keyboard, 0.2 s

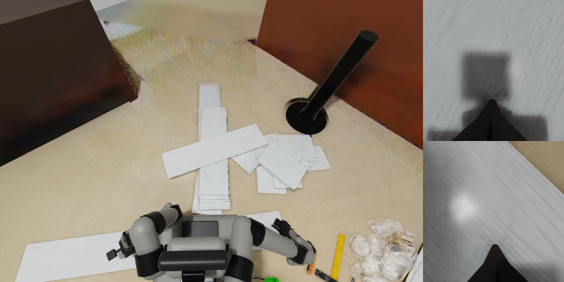R 428 1311 110, -52 77 36, 56 0 83, 0. L -486 1311 -23, -41 88 -25, -55 -1 84, 0. Camera 1331, 2 87 49, 100 -2 0

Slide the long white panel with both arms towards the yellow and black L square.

R> d9 r1 w2 k1 e2 L> d8 q1 l1
